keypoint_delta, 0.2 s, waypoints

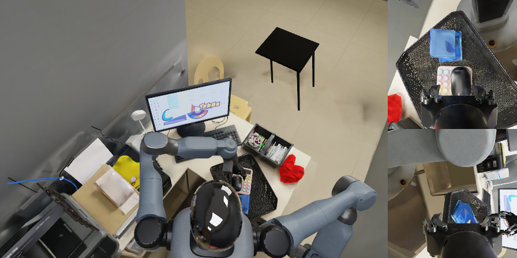R 315 1292 208, -61 54 58, -30 -84 46, 80. L 230 1291 462, 29 94 -19, -93 32 19, 75. Camera 1400, -1 85 53, 100 1 0

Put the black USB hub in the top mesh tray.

R500500500499496502501504498 L478497517486501507497506506
